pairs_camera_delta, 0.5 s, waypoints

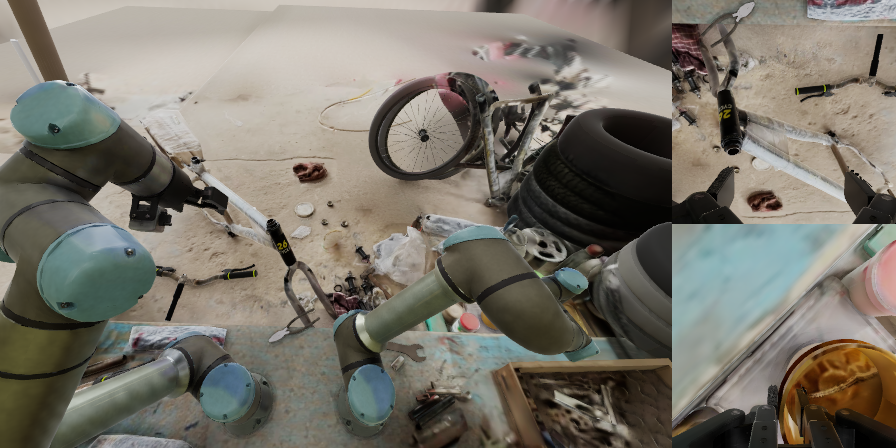R 684 369 975, -3 66 75, -70 -55 46, 17. L -298 -33 565, -2 26 96, -100 -5 -1, 87. Camera 1088, 3 -67 -74

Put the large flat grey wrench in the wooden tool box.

R: position x=+1 y=-12 z=-13 rotation rx=+0.0 ry=-0.1 rz=+0.1 grip=+33 | L: position x=+0 y=+0 z=+0 rotation rx=+0.0 ry=+0.0 rz=+0.1
